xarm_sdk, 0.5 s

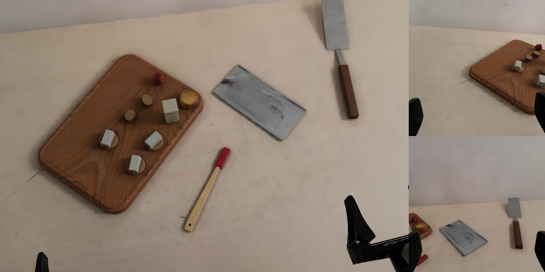R 189 -279 223, 99 12 -9, 11 -99 -10, 100. L 177 291 170, 95 -5 -29, -1 -99 14, 100. Camera 7 17 949, 40 -6 -91, -14 -99 0
right.set_servo_cartesian([188.6, -279.1, 222.8, -131.8, -82.3, -41.6])
right.set_gripper_position(850)
left.set_servo_cartesian([176.7, 291.1, 169.6, 155.1, -71.0, 23.0])
left.set_gripper_position(850)

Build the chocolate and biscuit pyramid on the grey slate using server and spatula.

right.set_servo_cartesian([211.5, -280.9, 246.1, -156.4, -78.0, -18.3])
right.set_gripper_position(427)
left.set_servo_cartesian([187.1, 269.8, 189.3, 155.0, -69.1, 17.4])
left.set_gripper_position(425)
